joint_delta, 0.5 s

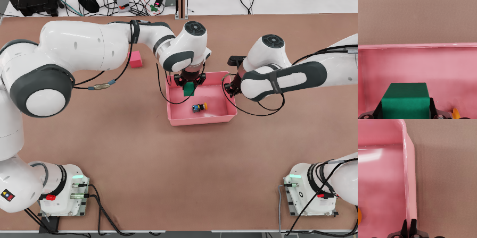R joints 25 8 11 -143 11 154 24, 383 -226 101, -1 11 -99, 6 -99 -11, 6. L joints -38 40 -19 -90 15 125 -64, 421 -20 110, -1 2 -100, 5 -100 -2, 51. Camera -57 19 935, 36 1 -93, 0 -100 -1

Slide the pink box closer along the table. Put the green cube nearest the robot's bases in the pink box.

R507517494511478500530494 L490558517490516581486460
